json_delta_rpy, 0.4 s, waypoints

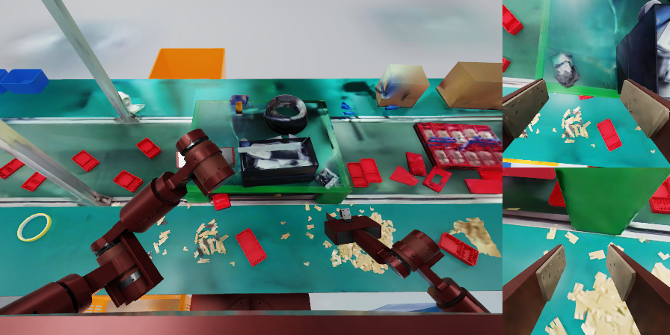R 356 -299 60, 68 10 -72, 14 -99 -1, 41. L 450 115 239, 42 4 -91, 9 -100 0, 74. Base. Head 0 57. Camera 82 1 798, 54 0 -84, 0 -100 0

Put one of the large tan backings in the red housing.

{"right": {"position": {"x": 20.3, "y": -18.1, "z": -26.6}, "rotation": {"roll": -0.3, "pitch": 0.1, "yaw": 3.8}}, "left": {"position": {"x": -0.1, "y": 0.0, "z": -0.1}}, "head": {"pan": 0.0, "tilt": -0.1}}
